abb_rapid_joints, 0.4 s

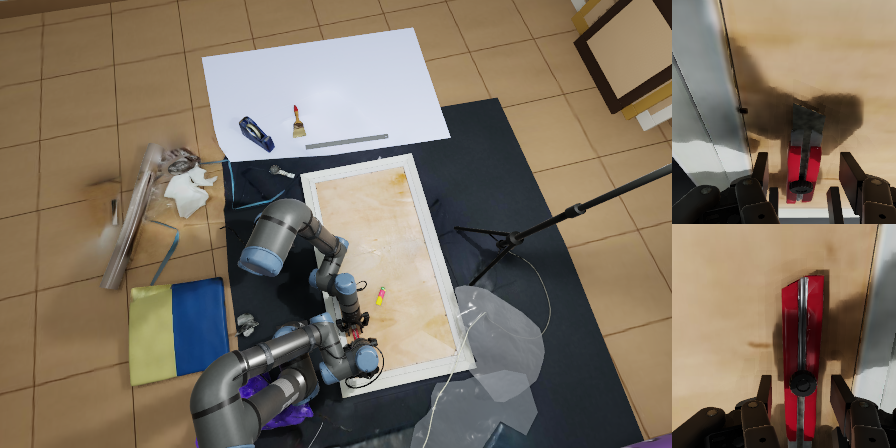R joints -81 -69 -151 -49 95 96, 267 -301 49, -1 9 -100, -100 -5 0, 42. L joints -123 -110 -136 0 60 -133, 264 -256 42, 3 -61 -79, 100 5 0, 50. Camera 197 -177 1435, 6 28 -96, 98 -20 0
T_ROB_R: MoveAbsJ [-80.8,-69.2,-150.6,-49.4,94.9,95.9], vmax, fine, tool0;
T_ROB_R: g_MoveTo 41.9;
T_ROB_L: MoveAbsJ [-123.5,-109.8,-136.5,0.5,60.3,-133.2], vmax, fine, tool0;
T_ROB_L: g_MoveTo 50.4;

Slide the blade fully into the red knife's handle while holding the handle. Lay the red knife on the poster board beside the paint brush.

T_ROB_R: MoveAbsJ [-81.0,-69.4,-150.7,-49.3,94.9,95.7], vmax, fine, tool0;
T_ROB_R: g_MoveTo 12.1;
T_ROB_L: MoveAbsJ [-123.1,-110.1,-136.8,1.1,59.5,-133.1], vmax, fine, tool0;
T_ROB_L: g_MoveTo 10.2;
